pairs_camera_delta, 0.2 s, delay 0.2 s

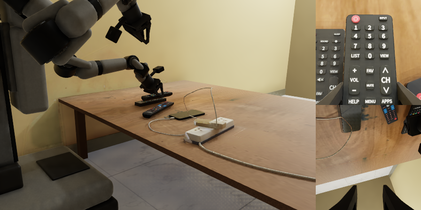R -48 -225 925, 33 60 73, -64 -44 64, 24. L 6 -54 1363, 53 58 62, 67 16 -73, 44. Camera 341, 0 -97 -25

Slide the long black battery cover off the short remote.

R: position x=+53 y=+19 z=+14 rotation rx=+17.4 ry=-1.0 rz=+6.3 grip=-24 | L: position x=+1 y=-18 z=-6 rotation rx=-12.7 ry=+2.8 rz=-10.2 grip=-44
